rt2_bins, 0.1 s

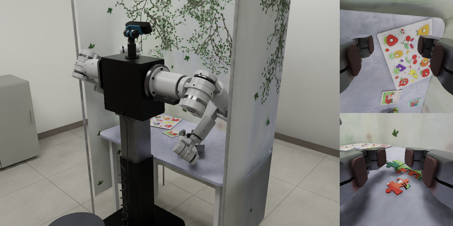R 461 -20 38, 77 64 -9, 64 -77 -4, 44. L 442 434 117, 26 0 -97, 96 -3 26, 102. Camera -1083 -1141 869, 72 60 -34, 64 -77 0

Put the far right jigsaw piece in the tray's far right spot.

0 131 146 128 127 128 124 145 128 128 128 128 128 128 0
